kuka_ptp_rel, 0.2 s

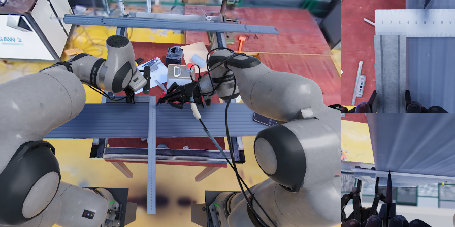R joints 36 5 -25 -135 79 103 38, 424 29 288, -18 92 -34, -98 -21 -5, 8. L joints -15 -7 -1 -137 0 130 70, 457 171 237, 0 0 -100, -100 -5 0, 37. Camera -4 17 1014, 45 -3 -89, 2 -100 5

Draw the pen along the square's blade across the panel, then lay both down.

R: PTP_REL {A1 0.33, A2 -2.10, A3 0.21, A4 -2.50, A5 -0.11, A6 1.06, A7 -0.38}
R: GRIP(0.0)
L: GRIP(0.3)
